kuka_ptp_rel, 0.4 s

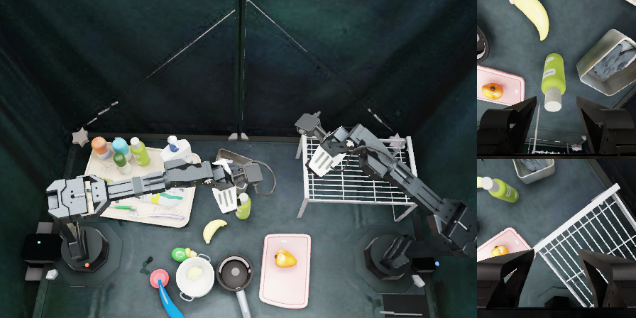R joints -40 -16 2 1 89 1, 191 -211 294, 15 23 -96, 78 -62 -3, 54. L joints 18 9 -2 -1 63 3, 139 12 165, 9 -34 -94, 97 25 0, 54. Camera -297 3 1304, 44 0 -90, 3 -100 1

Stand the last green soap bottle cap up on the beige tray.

R: PTP_REL {A1 -0.96, A2 2.02, A3 -4.51, A4 -1.05, A5 6.21, A6 0.23}
R: GRIP(55.2)
L: PTP_REL {A1 0.10, A2 -0.18, A3 0.19, A4 -0.04, A5 -0.08, A6 0.12}
L: GRIP(55.1)
